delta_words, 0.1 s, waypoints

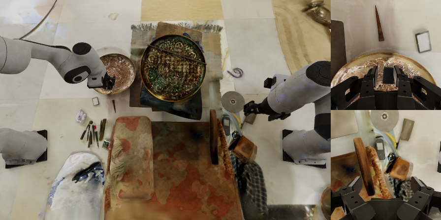R 359 695 228, -1 100 1, 97 1 -23, 85. L -343 925 485, 0 100 0, -100 0 -7, 29. Camera 1017, -1 94 34, 100 1 0

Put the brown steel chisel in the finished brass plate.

L right 13 down 28 near 58 ccw 9 close 1
